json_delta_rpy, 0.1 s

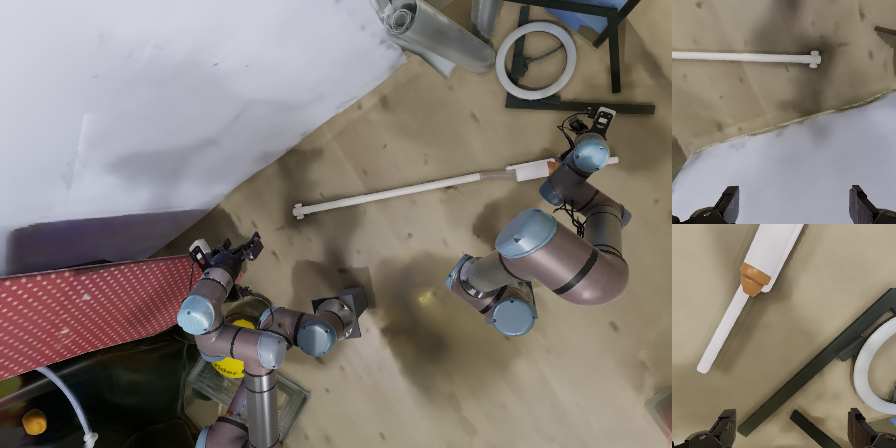R 463 -624 260, 23 -25 -94, 89 45 10, 88. L 372 358 719, 49 0 -87, 0 100 0, 88. Camera 393 -252 1745, -3 31 -95, -20 -93 -30

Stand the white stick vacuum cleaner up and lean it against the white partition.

{"right": {"position": {"x": -11.9, "y": 4.2, "z": -22.0}, "rotation": {"roll": 0.1, "pitch": 0.1, "yaw": -3.5}}}
